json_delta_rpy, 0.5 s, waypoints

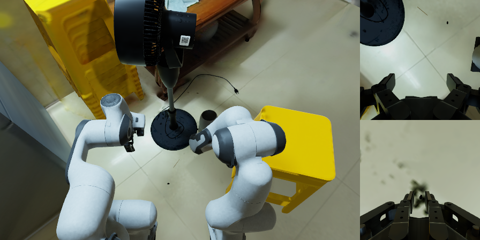R 437 -135 23, 0 0 -100, -98 18 0, 20. L 325 223 309, -1 -3 -100, -100 -4 1, 85. Camera -106 -16 1243, 50 2 -86, 0 -100 -2

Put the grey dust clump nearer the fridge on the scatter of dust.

{"right": {"position": {"x": -16.0, "y": -3.6, "z": 91.3}, "rotation": {"roll": 0.3, "pitch": 0.0, "yaw": -0.1}, "grip": 1.00}, "left": {"position": {"x": -0.1, "y": 0.0, "z": -0.1}}}
